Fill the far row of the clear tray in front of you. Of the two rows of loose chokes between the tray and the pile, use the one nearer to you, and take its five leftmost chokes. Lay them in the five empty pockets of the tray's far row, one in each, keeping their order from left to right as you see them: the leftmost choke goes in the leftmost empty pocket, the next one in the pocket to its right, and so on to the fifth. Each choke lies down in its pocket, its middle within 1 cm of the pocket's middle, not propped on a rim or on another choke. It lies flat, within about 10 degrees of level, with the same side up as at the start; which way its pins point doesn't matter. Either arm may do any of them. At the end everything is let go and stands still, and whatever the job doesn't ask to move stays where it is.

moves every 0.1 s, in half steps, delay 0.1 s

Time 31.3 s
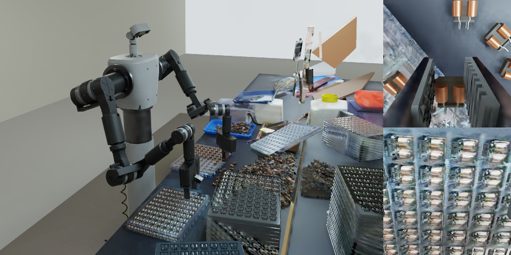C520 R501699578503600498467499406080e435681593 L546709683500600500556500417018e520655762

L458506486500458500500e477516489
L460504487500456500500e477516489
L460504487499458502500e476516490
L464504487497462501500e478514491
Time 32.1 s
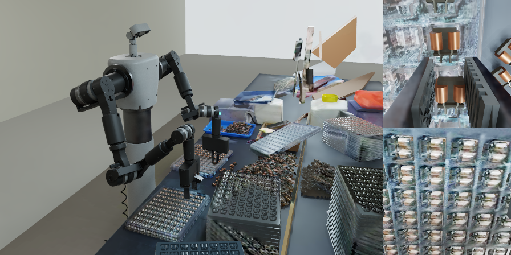C520 R501699578503600498467499406080e435681593 L533710679500600500589500455018e513660759

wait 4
L500502500
L500504500
L500506500501500503500
L500506500
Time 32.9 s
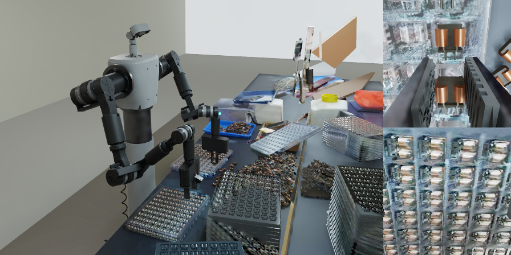C520 R501699578503600498467499406080e435681593 L532711679499600500590501456018e512660759

L500504500
L500504500
L500504500
L500504500
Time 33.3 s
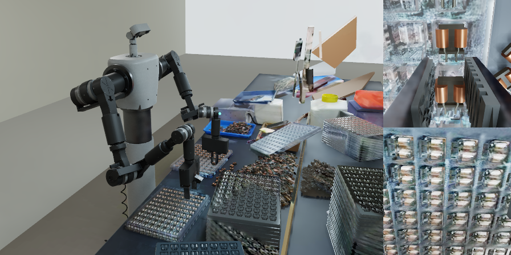C520 R501699578503600498467499406080e435681593 L532712678499600500590501457018e512660759

Le490506497
L500504500e488506497
L496506498
L498506499
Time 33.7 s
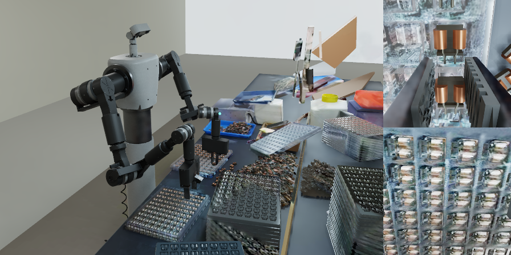C520 R501699578503600498467499406080e435681593 L532712678499600500590501456018e511661759

L500504500
L500502500
hold
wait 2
R498500499500500500460 L498500499498500499515
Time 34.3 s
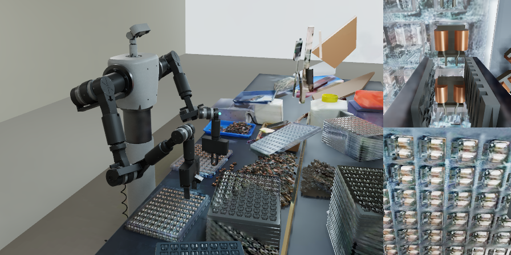C520 R501699578503600498467499406080e435681593 L532713678499600500590501456018e511661759

R500498500500500500460 L500500500499500497515
R500490500500500500464 L500492500501500498505
R500480500500500500482 L500482500
R501476498500500500492 L501476498
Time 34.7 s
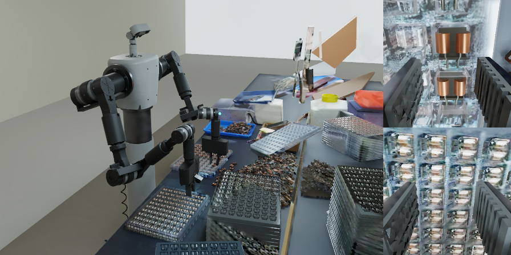C520 R501698578503600498467499406033e435681593 L532713679500600501590501456033e511662759

R501478498e505488480 L501476498
R501478498e504488478 L501476498
R500478496 L501476498
R501486498 L501486498
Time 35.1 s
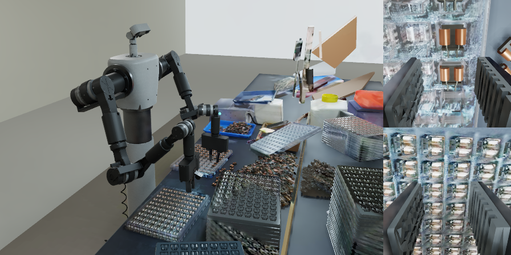C520 R501694577502600498467499406028e437679590 L532708679500600501590501456033e511660758

R502494501 L501496498
R500498500
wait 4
L507500512e502506510
L533496547498502504500e507522532
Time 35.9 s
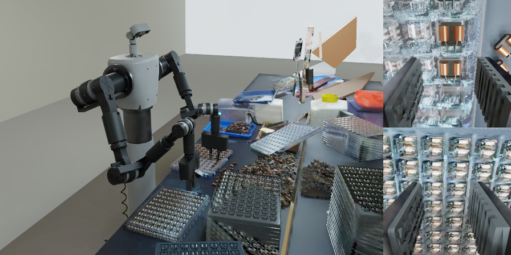C520 R501692577503600498467499406028e438678590 L532706679500600500590500456033e512661759

L567494597497504505500e511540561
L590494639e513550584
L600494675e510554598
L596490693e506552603
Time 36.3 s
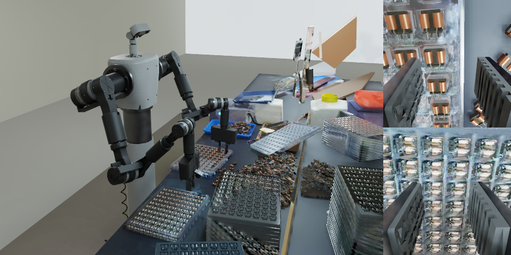C520 R501692577503600498467499406028e438678590 L547704702498600499589501454033e514668771

L580488689501494498500e502544597
L558488661502494496500e499532580
L531492602e498518550
L512498539e499506520
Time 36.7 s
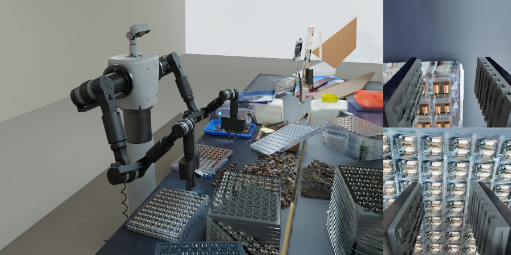C520 R501692577503600498467499406028e438678590 L562701737499600500590501456033e514676789

L503500508
hold
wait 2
R511502510500498500500e505500504
R535508537504490500500e518494513
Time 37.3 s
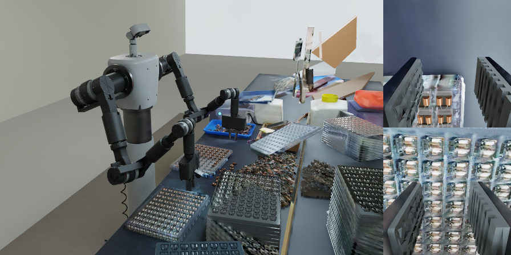C520 R501692578503600498467499406028e438678590 L563701740499600500590500456033e514676791

R566514574510478498500e534488525
R594518614512470497500e552480540
R608518650513464500500e567470550
R609516679511458501500e574458558
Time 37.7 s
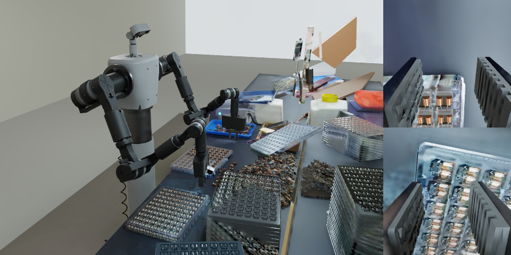C520 R517696596504600505484506401028e446674596 L563701740499600500590500456033e514677791

R602514698509456500500e576450563
R585514705504456500500e575444565
R566514699500458500500e572438566
R546516680494460499500e564434564
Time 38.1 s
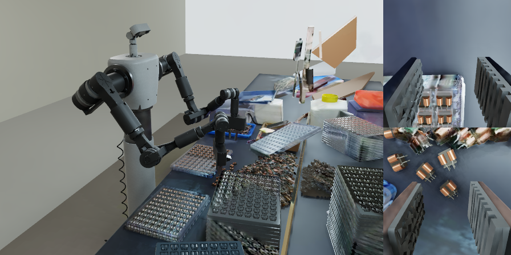C520 R537700637501599511516511402028e461664608 L563701740499600500590500456033e514677791

R531516653489466499500e557434561
R521518621487474500500e547438554
R516516587487480498500e538446545
R510512558490484497500e525462532
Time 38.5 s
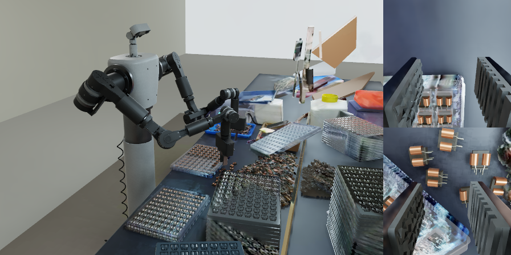C520 R544705667500600504537504407028e472652620 L563701740499600500590500456033e514677791

R505506531494492499500e515476520
R501500512e505490507
hold
hold
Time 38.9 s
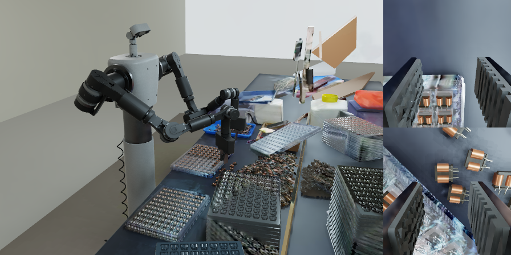C520 R545706673500600500542500409028e475647624 L563701740499600500590500456033e514677791

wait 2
R504508502
R506514501
R504512502
R501510503
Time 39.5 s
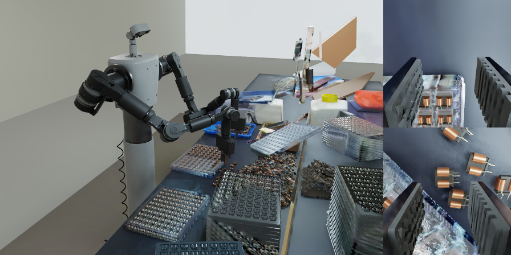C520 R545708673500600501542500409028e475647624 L563701740499600500590500456033e514677791

R501510503
R502512501
R500510500
R500508500
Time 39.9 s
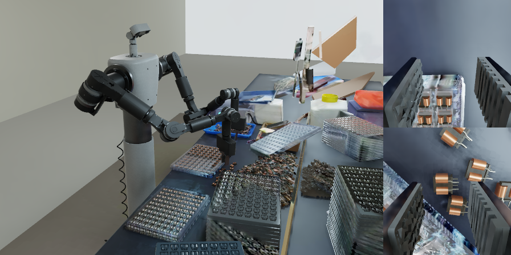C520 R546709673501600500542500409028e475647625 L563701740499600500590500456033e514677791

R500508500
R500508500e503496490
R500508500e503494490
R499506497
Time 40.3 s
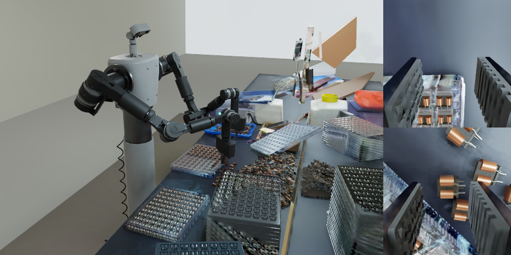C520 R546712674500600501543501410028e475647625 L563701740499600500590500456033e514677791

R500504500
R500504500
R498504499
R500504500
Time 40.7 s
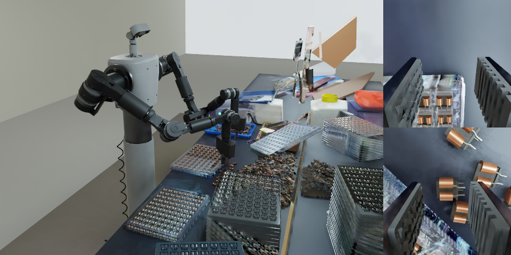C520 R546712674500600501542500409028e475647625 L563701740499600500590500456033e514677791

R500506500
R500506500
R500506500
R498504499
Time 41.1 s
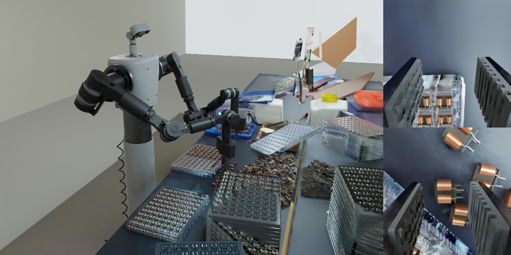C520 R546713674501600501542500409028e475647625 L563701740499600500590500456033e514677791

R498504499
R500506500e502494492
R500506500e503494493
R500504496
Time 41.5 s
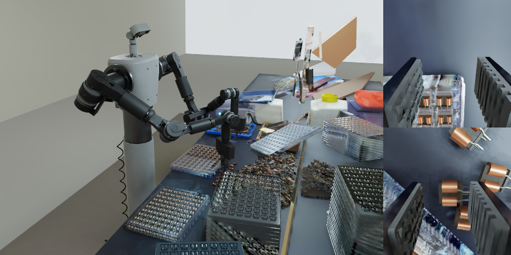C520 R545715674500600501543501410028e475647624 L563701740499600500590500456033e514677791

hold
hold
hold
R501502498499500497478
R502506496499500497478
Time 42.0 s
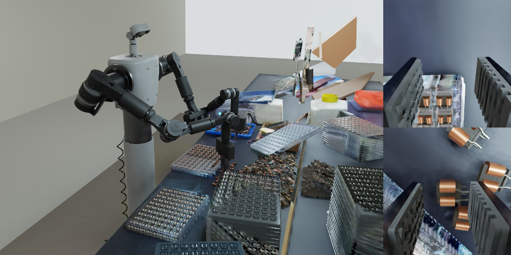C520 R546715674500600500542500409021e475647624 L563701740499600500590500456033e514677791

R500510496500500500493
R500508500
R502508501
R500510500
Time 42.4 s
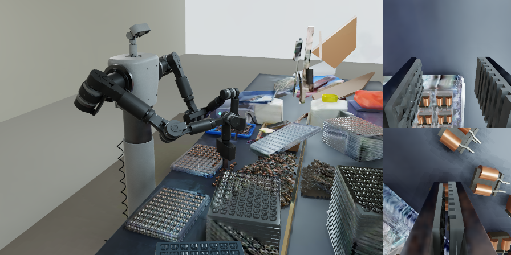C520 R547716673501600500542500409003e475647624 L563701740499600500590500456033e514677791

R499506502
R500504500
R502502505
R502500510
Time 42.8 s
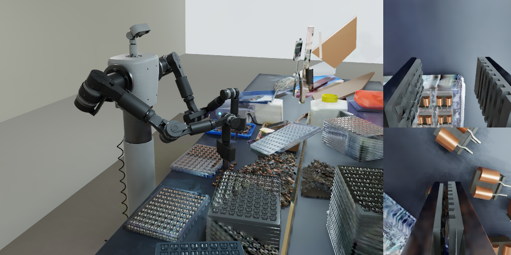C520 R547717673501600500542500409002e475647624 L563701740499600500590500456033e514677791

R503500512
R503500512
R503498512
R503498512e506486505
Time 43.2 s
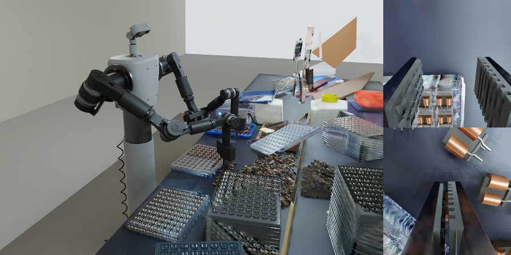C520 R547717675501600500542499409002e475646626 L563701740499600500590500456033e514677791

R503500512e506486505
R505500509
R503498508
R502498505
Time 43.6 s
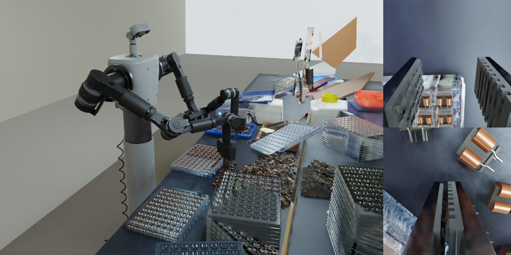C520 R548717677501600500542500409002e476644627 L563701740499600500590500456033e514677791

R501492503
R499484502
R501490498500500500526
R501496494498500499526
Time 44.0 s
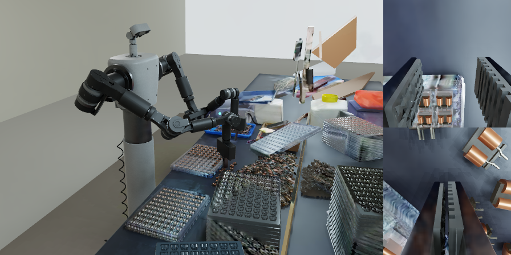C520 R547717677500600500542500409010e477644627 L563701740499600500590500456033e514677791

R501498494498500499511
R501500494
R500500496
R500500496
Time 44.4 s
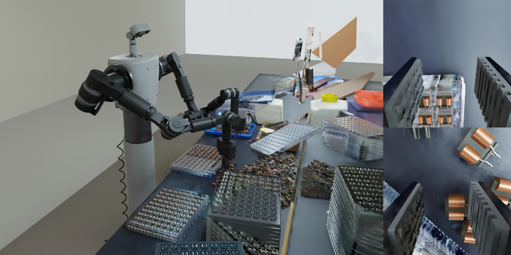C520 R547716676501600500542499409028e477644627 L563701740499600500590500456033e514677791

R500500496
hold
R501494498
R500488500
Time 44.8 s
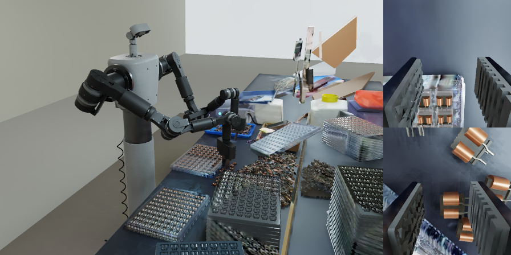C520 R547716676500600499542499409028e477644626 L563701740499600500590500456033e514677791

R500492500
Re503494490
hold
hold
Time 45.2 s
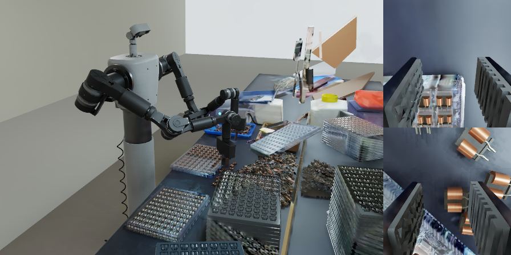C520 R547714676500600500543500410028e477643625 L563701740499600500590500456033e514677791

hold
hold
R500492500
R500484500503500499500
R501482498
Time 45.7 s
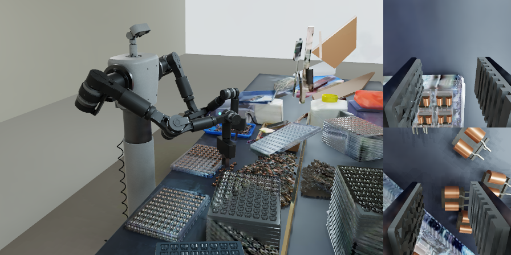C520 R547713676501600500542500409028e477643625 L563701740499600500590500456033e514677791

R500482496
R499490493
R498498490
R496502489
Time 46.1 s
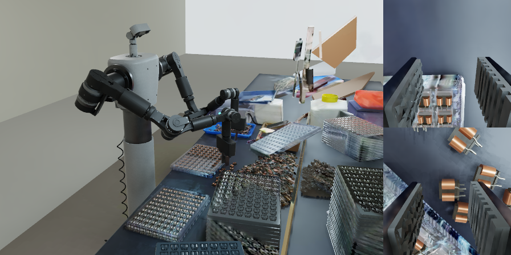C520 R546711675501600500543500410028e477643623 L563701740499600500590500456033e514677791

R497502492
R500504496
R500506500
R498506499
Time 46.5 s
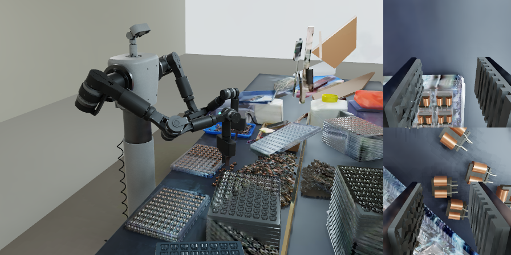C520 R547710673501600500542500409028e477643621 L563701740499600500590500456033e514677791

R498506499
R500506500
R500506500
R499504502
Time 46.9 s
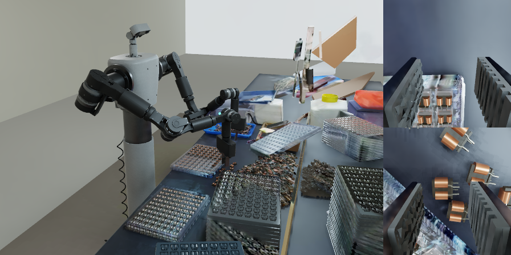C520 R547711673502600501542500409028e477643621 L563701740499600500590500456033e514677791

R499504502
R500504500e504492497
R500506500e504492497
R499506497
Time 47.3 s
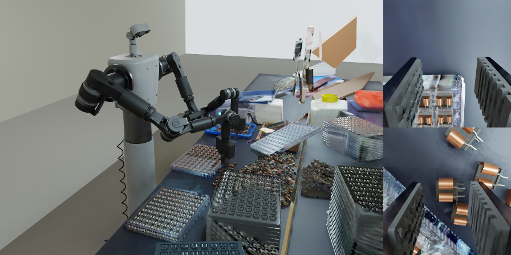C520 R546713674501600501543501410028e477644621 L563701740499600500590500456033e514677791

R500504500
R500506500
R500506500
R499504502
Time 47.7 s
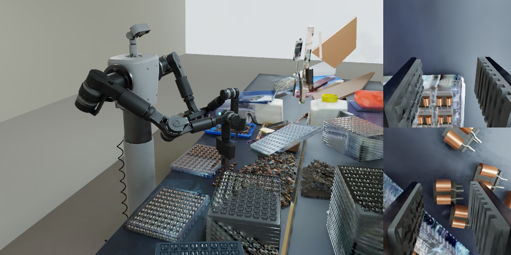C520 R546714674501600501542500409028e477643621 L563701740499600500590500456033e514677791

R499502502
hold
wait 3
R498504499499502502478
R498506499498502504478
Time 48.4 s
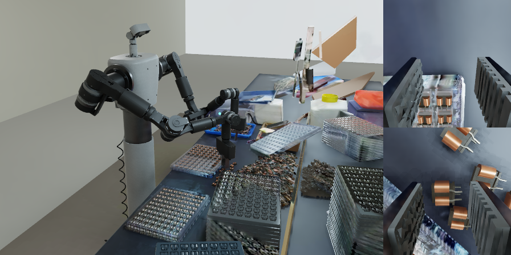C520 R546714673501600500542500409013e477643621 L563701740499600500590500456033e514677791

R500508500499500502493
R499506502
R497508501
R500508500
